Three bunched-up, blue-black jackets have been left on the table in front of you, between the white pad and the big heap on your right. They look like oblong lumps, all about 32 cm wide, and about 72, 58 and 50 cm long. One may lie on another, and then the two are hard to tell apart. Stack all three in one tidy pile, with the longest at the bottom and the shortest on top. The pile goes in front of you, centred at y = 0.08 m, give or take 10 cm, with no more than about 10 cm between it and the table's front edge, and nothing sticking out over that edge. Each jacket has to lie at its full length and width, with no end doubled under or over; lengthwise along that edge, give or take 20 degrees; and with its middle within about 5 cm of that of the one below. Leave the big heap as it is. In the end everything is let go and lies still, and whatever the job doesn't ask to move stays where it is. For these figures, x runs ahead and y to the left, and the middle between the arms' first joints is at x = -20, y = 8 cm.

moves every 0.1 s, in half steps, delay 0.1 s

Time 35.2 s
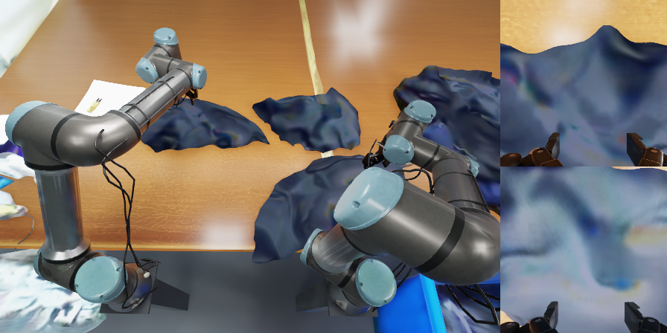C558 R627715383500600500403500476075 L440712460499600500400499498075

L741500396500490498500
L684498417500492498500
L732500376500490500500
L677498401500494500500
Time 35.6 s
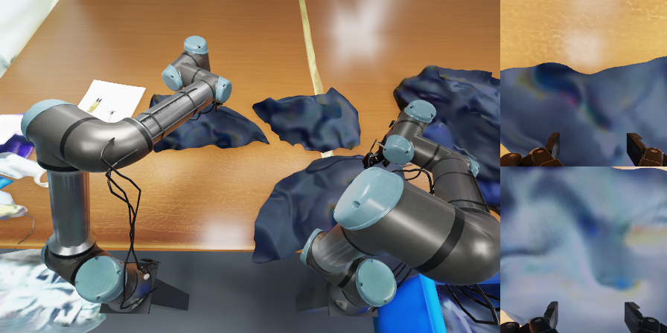C558 R627715383500600500403500476075 L466712449500600500400500494075

L723500357500492500500
L671500387500494500500
L710500341502490500500
L660500374502492500500
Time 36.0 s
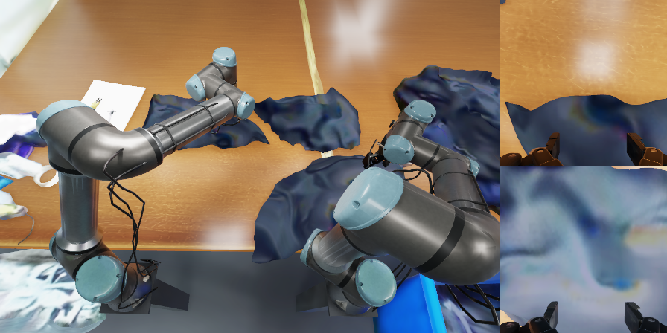C558 R627715383500600500403500476075 L490713435499600500400499491075

L694500326502490500500
L645500363500492500500
L675500315500490498500
L689502276500488498500
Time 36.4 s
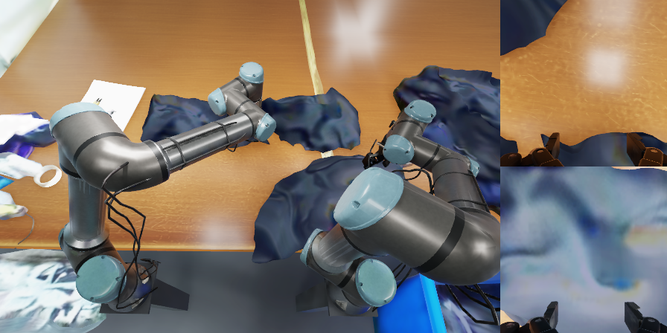C558 R627715383500600500403500476075 L511713416499600500401499488075

L653502310500490498500
L659502278500490498500
L650504260500490500500
L617502308500492500500
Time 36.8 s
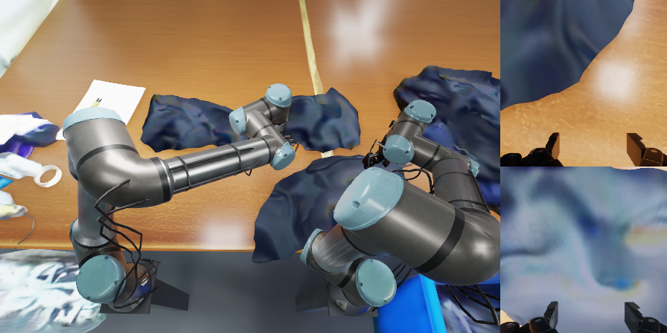C558 R627715383500600500403500476075 L531714391500600500401500483075

L612502292500492500500
L598502289500492500500
L589502285500490500500
L576502296500492500500
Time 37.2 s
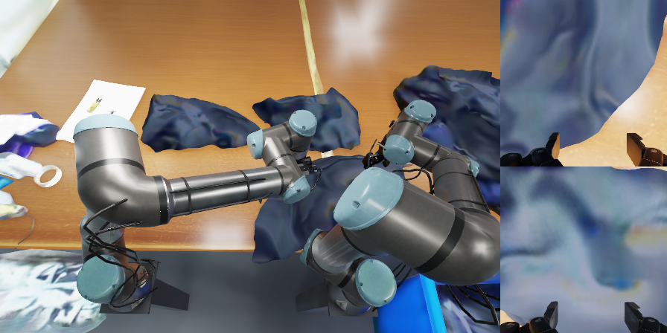C558 R627715383500600500403500476075 L544715366499600500402499480075

L559502325500492498500
L541500368
L526500413
L513498449
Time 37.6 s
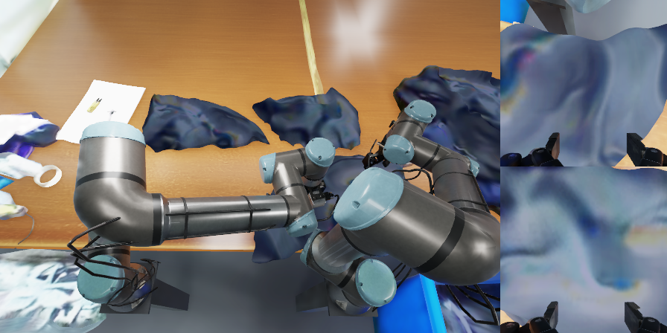C558 R627715383500600500403500476075 L551715347500600500403500477075

L507498474
L503496486
L502496494
L502496496
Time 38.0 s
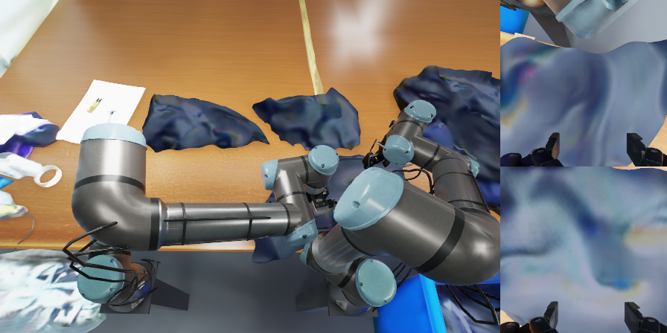C558 R627715383500600500403500476075 L552715343500600500403500477075

hold
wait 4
R500512498 L498512502
R500524498 L498524502500498502500
R500536498 L498536502
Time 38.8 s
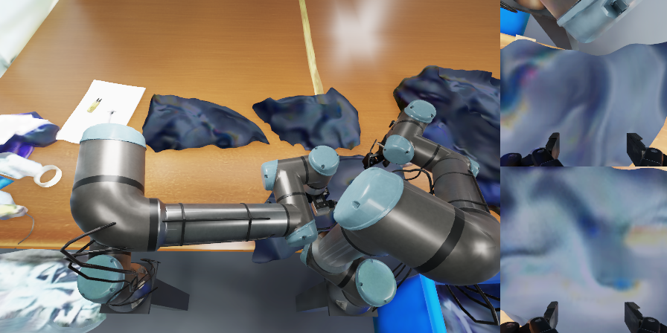C558 R627715383500600500403500476075 L552715343501600500403500477075

R500544498 L498546502
R500548500 L498552502
R498544500 L498548502500496502500
R498542500 L496548502
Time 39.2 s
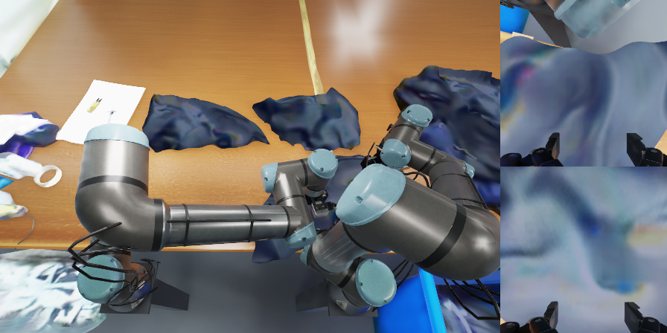C558 R627720383500600500403500476075 L552720343500600500403500476075

R498540500 L496544502
R498538500 L496542502
R498536500 L496540504
R498534500 L498538504
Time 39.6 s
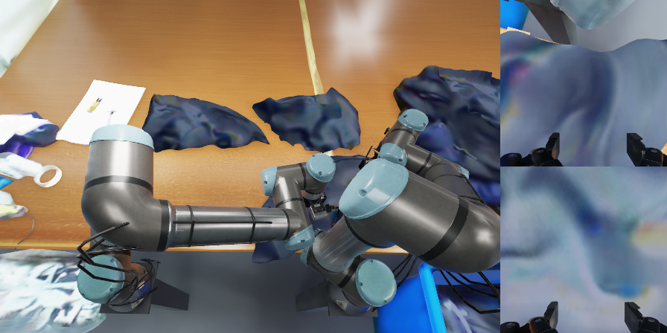C558 R627725383500600500403500476075 L552725343500600500403500475075

R498532498 L498534504502498500500
R498530498 L498532502
R498526498498500502500 L498530502
R498522500 L498526502
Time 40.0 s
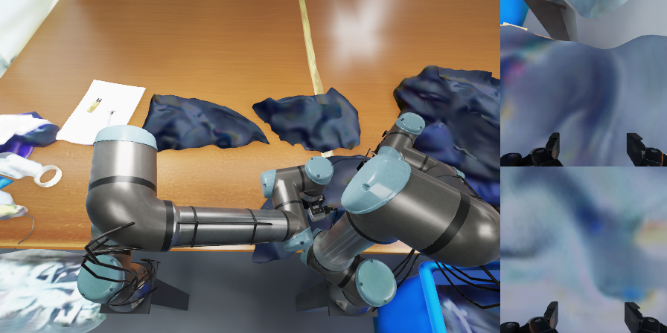C558 R627728383500600500403500476075 L552728343500600500403500474075

R500520500 L498524500
R500518500 L498522500
R500518500 L498520500
R500516500 L498518500
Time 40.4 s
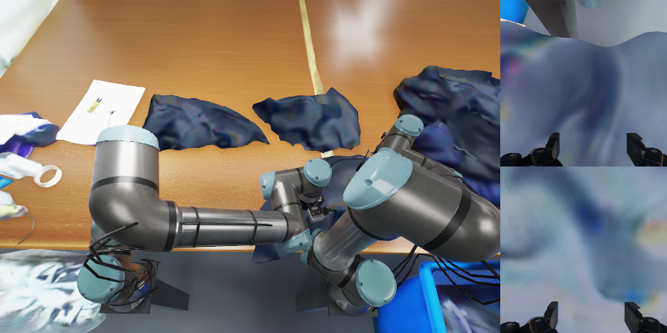C558 R627731383500600500403500476075 L552730343500600500403500474075

R500516500 L498518500
R500514500 L498516500
R498512500 L498516500
R498512500 L498516500
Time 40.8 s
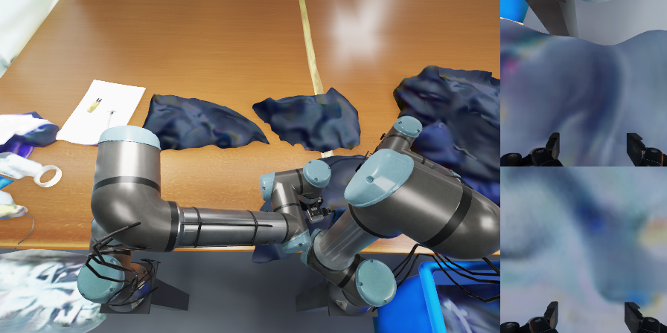C558 R627732383500600500403500476075 L552732343500600500403500474075

R498512500 L500514500
R498510500 L500514500
R500510500 L500514500
R500510500 L498514500
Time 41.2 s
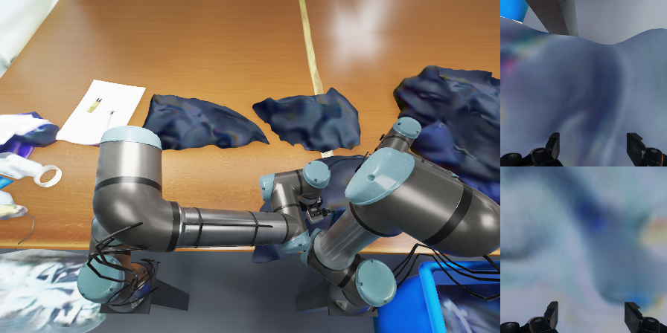C558 R627733383500600500403500476075 L552733343500600500403500474075

R500510500 L498514500
R498510500 L498514500
R498510500 L498512500
R498510500 L498512500
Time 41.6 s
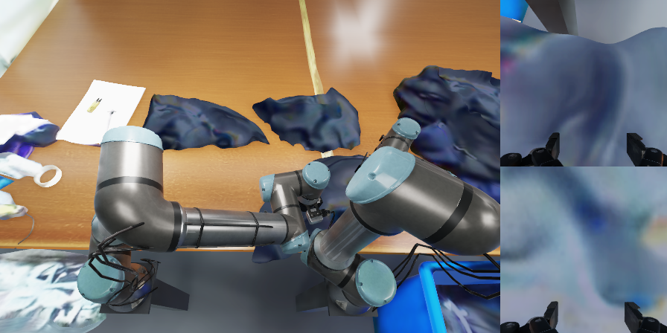C558 R627734383500600500403500476075 L552734343500600500403500474075

R498510500 L498512500
R500508500500500500460 L498510500500498502460
R500506500500500500460 L500508500500498502460
R500504500500500500460 L500506500500498502460
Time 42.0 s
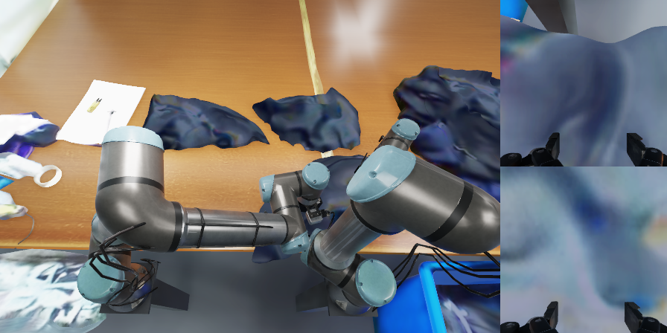C558 R627735383500600500403500476075 L552735343500600500404500474075

L500506500
R498502500500500500460 L500504500500500500460
R496504498500500502460 L500504500500500500460
R496502496498500502462 L498500498500500500460
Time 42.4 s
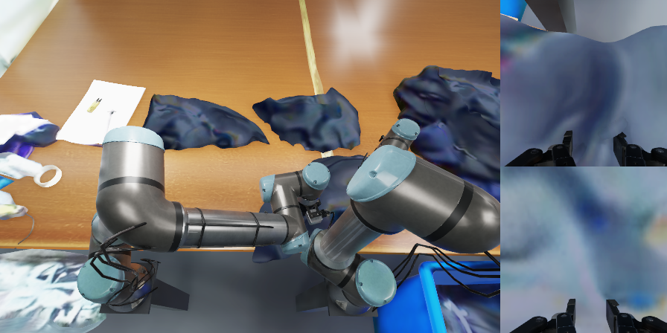C558 R628735383500600500403500477035 L551735343499600500404499473047

R498496496498500502464 L496500498500500500460
R500496498500500500469 L496500498500500500460
R500500500500500500475 L500500500
R500500500500500500475
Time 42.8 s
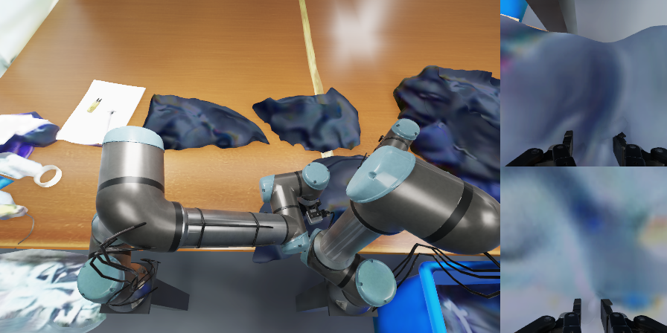C558 R627735383499600500403499476025 L551735343500600500404500473047

R500500500500500500475
hold
hold
hold
hold
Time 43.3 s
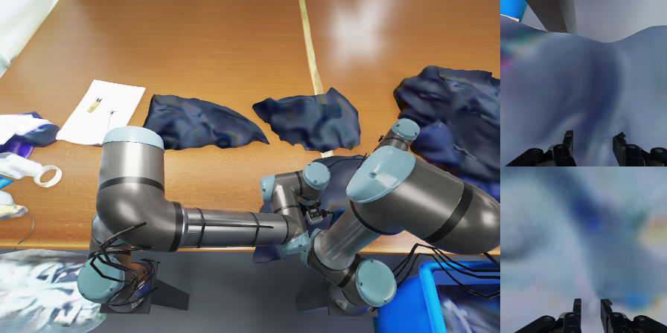C558 R627735383499600500403499476025 L552735343499600500404499473047

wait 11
R500488500 L500488500502500498490
R500476500498500502490 L500476500
R500464500498500504490 L500464500502500494490
R500456500496500506490 L498454500504500494490
R500458500496500506490 L498454500504500494490
R500456500496500506490 L498452500504500494490
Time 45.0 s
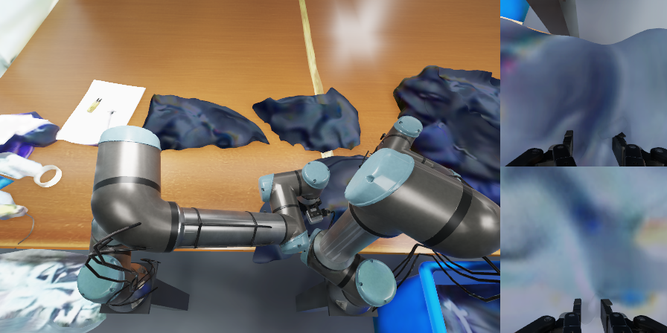C558 R627731383498600499403498477025 L552731343501600501404502473047

R500454500496500506490 L500452500504500494490
R498452500496500506490 L502448500504500494490
R498450500496500508490 L500446500504500494460
R498454500498500506490 L500450502504500494460
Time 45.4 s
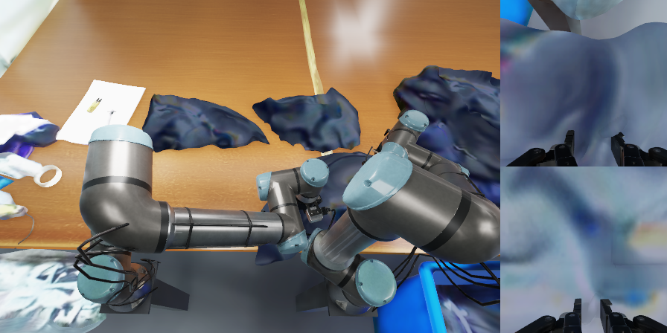C558 R627725383496600497403495477024 L551726343503600502404504473044

R498466500 L500462502504500494460
R498476500 L502474502
R498486500 L502482502
R498492500 L502488502
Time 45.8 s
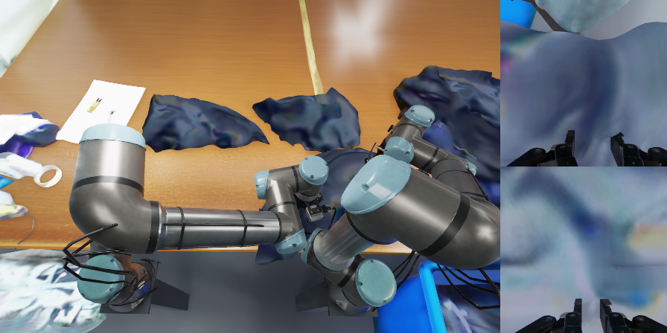C558 R627722383494600497403493477024 L551722343505600503404506474043

R498496500 L502490502
L502492502
L502494502
L502494502
L502494502
L502494502
L502494502
L502494502
L502494502
L502494502
L502494502
R488496501 L490492504
R476494499 L478490507
R466492500500502502490 L468488510500502500490
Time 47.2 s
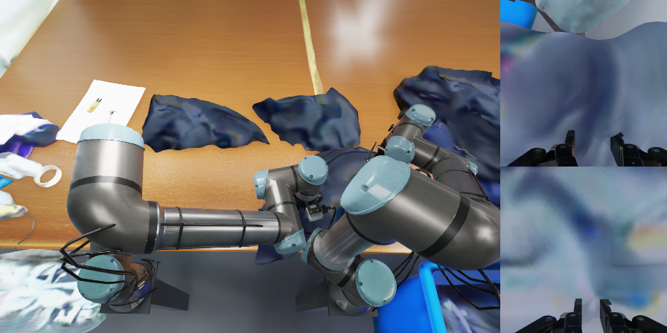C558 R627721383494600497403493477023 L551722343506600503404506474043

R460490500 L461486512
R456490498 L457486512500504500490
R454490498498504502490 L455484512
R454490498 L453484512500504500490
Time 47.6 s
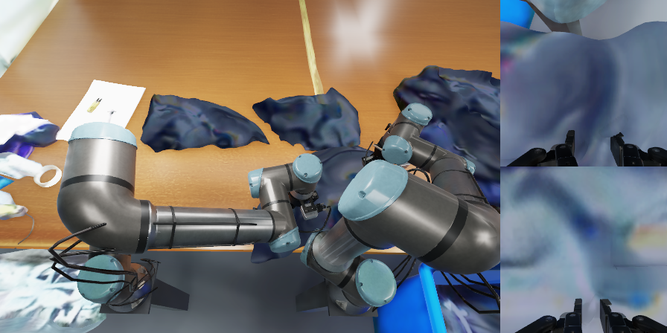C558 R622720383493600497403493478023 L546721344505600503403506475043

R460492498 L458486510
R458494498 L458488510500504498490
R458496498500504500490 L458490510
R456498498 L457492512500504498490
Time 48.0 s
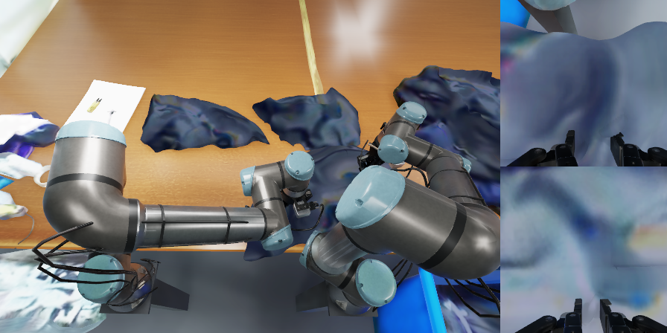C558 R618719383493600497402493479023 L541720345505600503403506476043

R454498498 L455494512502504498490
R452498500500504500490 L455494512502506498490
R452500500 L453494512
R452500500500504500490 L453494514
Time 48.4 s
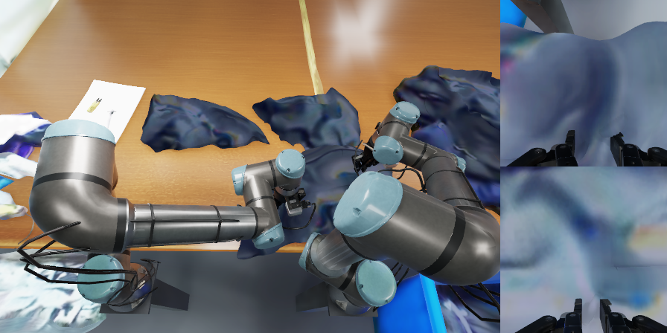C558 R613719383494600497402493481023 L535720346506600503403506478042

R458500500 L459494512500504500490
R458500500 L459494512
R458500498500504500490 L459494512500504500490
R456500498 L457496512
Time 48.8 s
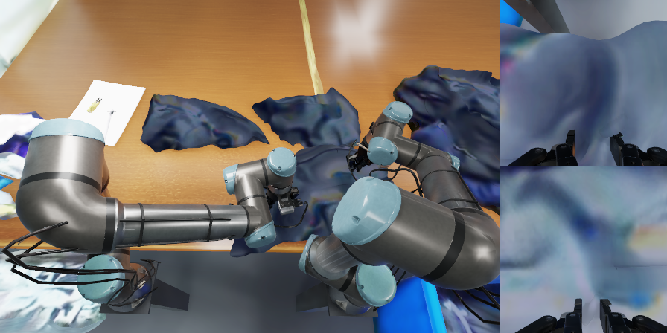C558 R608719383494600497402493482023 L530719347506600503402506480042

R454500498 L455496512500504500490
R454500498500504502490 L453496512500504498490
R452500498 L453496512500504498490
R452500498500504502490 L453496512502506498490
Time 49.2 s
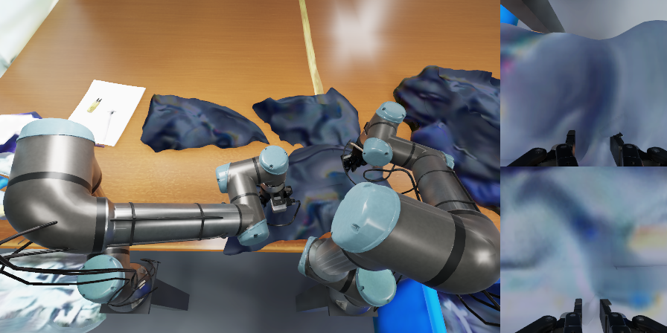C558 R603719383494600497402493484023 L524719349506600503402506481042

R458500500 L458496510
R458500500 L458496510
R458500500500504500490 L459494512
R456498500 L457496512500504500490
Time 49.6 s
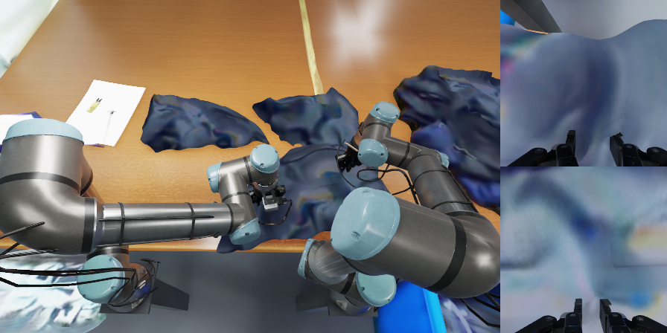C558 R598719383493600497401493485023 L519719350506600503402506483041

R454498498 L455496512
R454500498500504500490 L453496512500504500490
R452500498 L453496512500506498490
R452500498500504500490 L451496512
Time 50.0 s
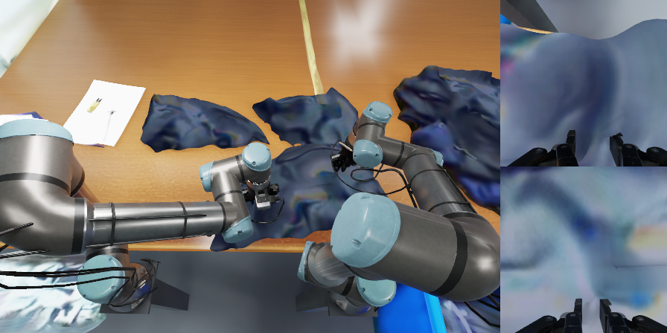C558 R593719383494600497401493486023 L513719351506600503401506485041

R458500500 L459496512
R458500500500504500490 L458496510
R458500500 L458496510500504500490
R456500498500504502490 L456496510
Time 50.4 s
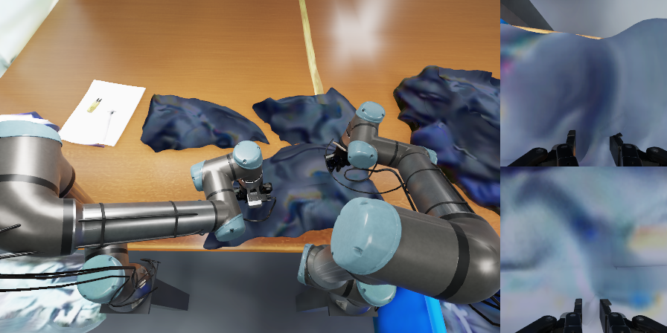C558 R588719383494600497401494488023 L508719352506600502401507486041

R454500498 L455496512500504500490
R452500498500504502490 L453496512
R452500498 L451496512500504500490
R452500498500504500490 L451496512500506500490
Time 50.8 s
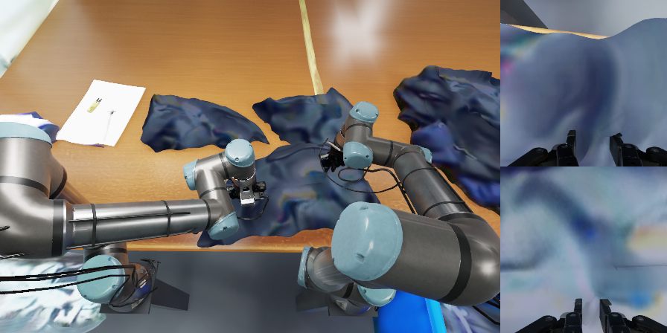C558 R583719383493600498401493490023 L502719353506600502401506488041

R458500498 L458496510
R458500500 L458496510
R458502500500504500490 L458496510
R456502500 L456496510502504498490
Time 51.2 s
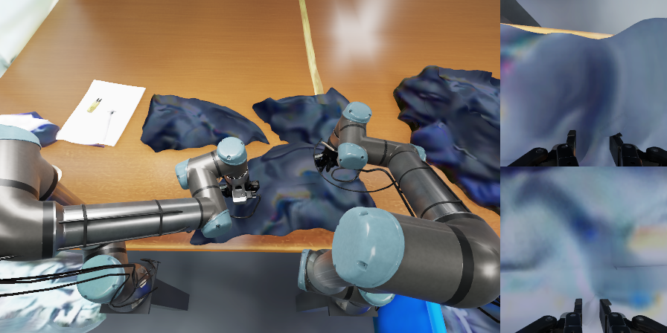C558 R578719383494600498401493491023 L497719354506600502401506490040

R454500500 L454496510
R452500500500504500490 L452498510502504498490
R452500500 L453498512
R452500500500504502490 L453498512500504498490
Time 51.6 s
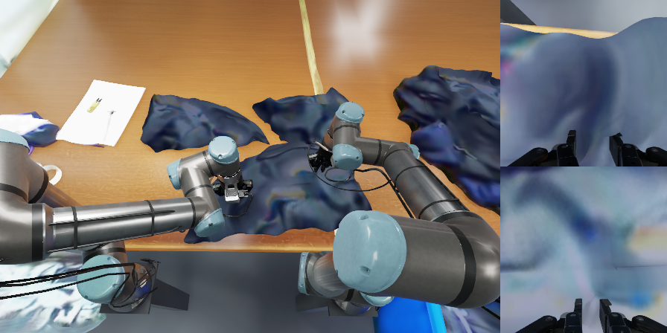C558 R573719383494600498400494492023 L492719355506600502401507491040

R458500500 L458496510
R458500500500504502490 L458496510500504500490
R458500500 L458496510
R456500500 L456496510500504500490
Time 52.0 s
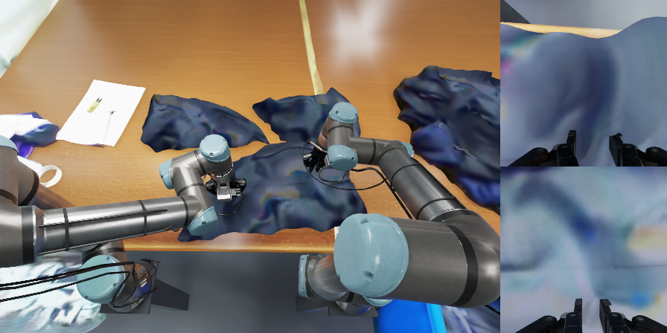C558 R568719383493600498400493494023 L486719357507600502400507493040

R454500500500504500490 L455498512500506500490
R452500500 L453498512
R452500500 L451498512
R452500500500504500490 L450498510500504498490
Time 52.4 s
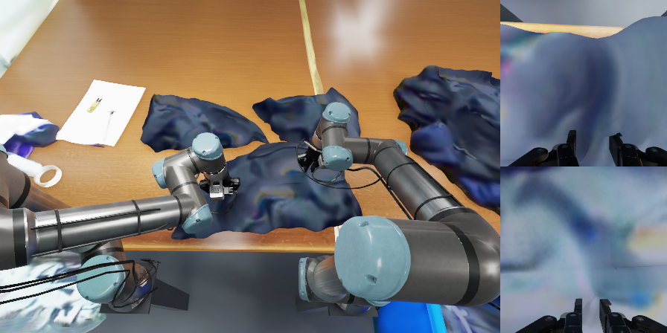C558 R563719383494600498400493496023 L481719358506600502400506495040

R458500500 L458496510
R458504500 L458500510500504500490
R458508500500504498490 L458504510
R456512500 L458508510500504502490
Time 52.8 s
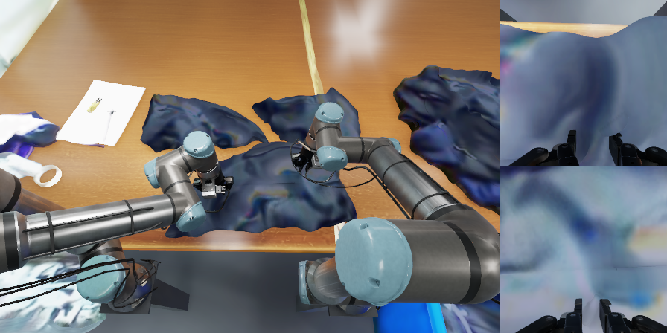C558 R558719383494600498400494497023 L475719359507600502400507496040

R456514500500504496490 L456512510500504504490
R454514500 L454512510500506504490
R454514500500504496490 L452514510500506504490
R454514500 L452512510498504504490
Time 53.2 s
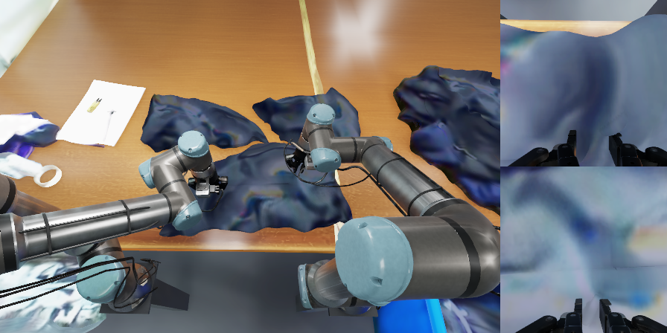C558 R553721383495600498400495498023 L470721360505600501400505498039

R462512502 L460510510
R470518502502502496490 L468516508498502504490
R478522501 L476520505
R482526501502502496490 L482526503498502504490
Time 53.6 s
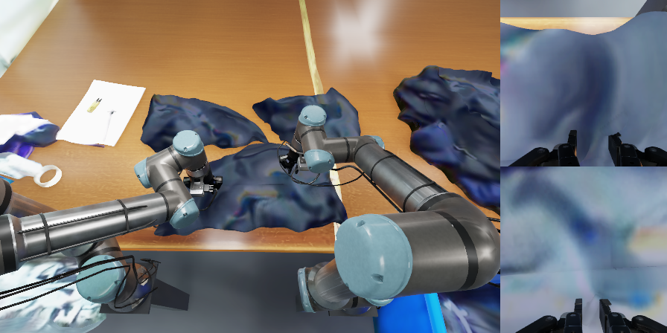C558 R548722383496600499400496500023 L466723361504600501400504499038

R486528501 L486528503
R488530499502502496490 L486528503500502506490
R490528499 L488526503
R492526498502500496490 L488524503
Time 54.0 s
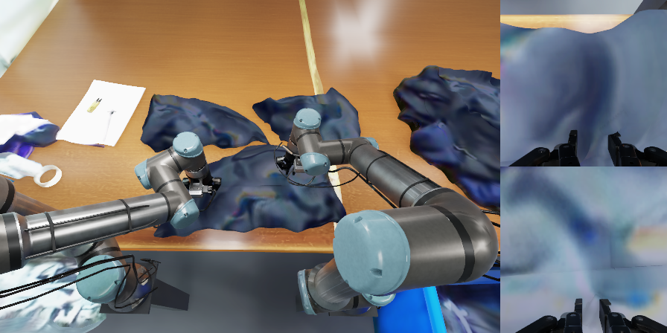C558 R547726383498600500400498500022 L464726362502600500400502500037

R494524498 L490522502
R494520498500500496490 L490520502498502504490
R496520498 L492518502
R496518498 L492516502
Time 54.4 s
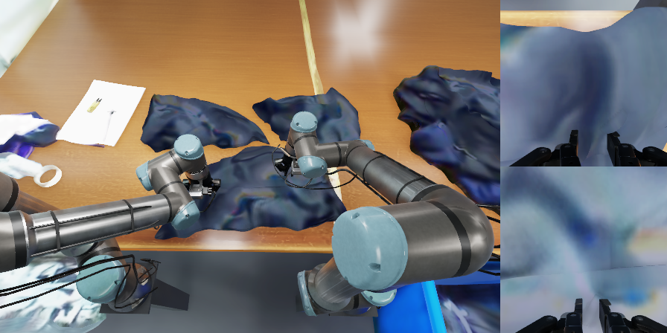C558 R546728383499600500400499500022 L464728362501600500400501501035

R498518498 L494516500
R500516498 L494514500
R500516498 L494514500
R500514498 L494512500
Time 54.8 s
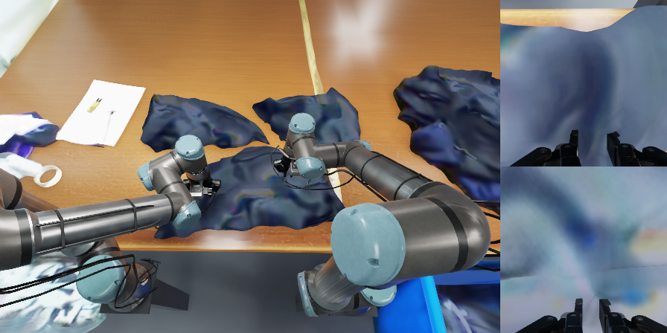C558 R545730383500600500400500500022 L464730362501600500400501501035

R502514498 L494512500
R502512496 L494512500
R502512496 L494512500
R502512496 L494510500
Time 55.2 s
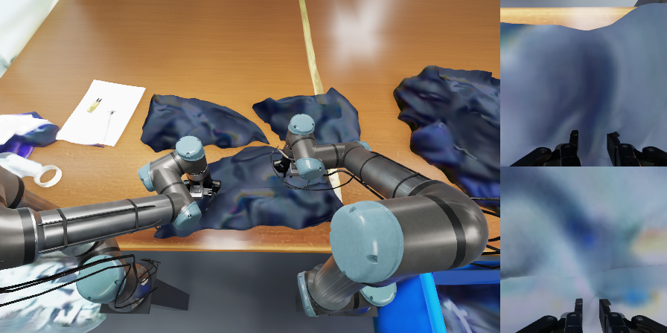C558 R545731383500600500400500500022 L464731362501600500400501501035

R502512496 L494510500
R502512496 L494510500
R502512496 L494510500
R502512496 L494512500
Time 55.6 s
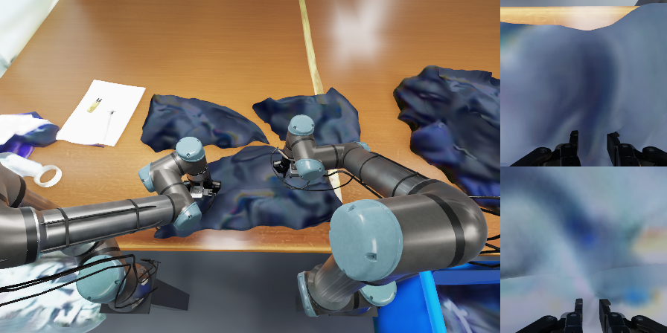C558 R545732384500600501400500500022 L464732362501600500400501501035

R502514496 L494512500
R502514496 L494512500
R502512496498500498540 L494510502500498502540
R502510494498500498540 L492508500500498502540
